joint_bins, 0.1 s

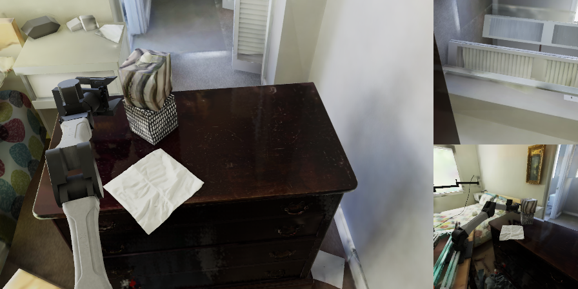R joints 41 167 143 7 27 -87, 624 383 107, 94 22 -25, 22 14 97, 74. Camera -102 -276 860, 62 26 -74, 39 -92 0

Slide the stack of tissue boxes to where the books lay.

128 127 126 129 127 128 254
